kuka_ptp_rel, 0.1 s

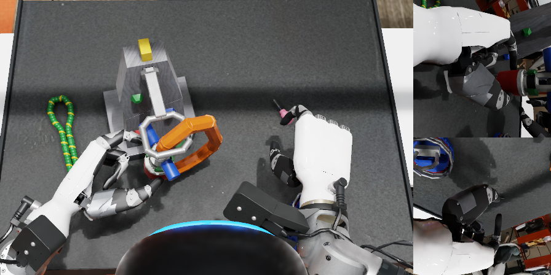R joints -25 -45 51 -23 4 56 -42, 358 -115 102, 59 37 -72, 80 -38 47, 25, tips 5 81 182, -5 123 179, -14 82 116, -32 84 115, -51 89 116. L joints -3 34 -15 14 -18 -32 -17, 292 60 148, 16 -99 3, -97 -17 -15, 36, tips -3 -71 184, -12 -126 180, -21 -81 116, -38 -83 114, -56 -87 113. Camera 2 17 861, 42 -3 -91, -1 -100 3

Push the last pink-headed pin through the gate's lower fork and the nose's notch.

R: PTP_REL {A1 -0.70, A2 2.96, A3 -2.30, A4 2.33, A5 1.57, A6 2.01, A7 0.02}
R: GRIP(30.1)
L: GRIP(0.0)
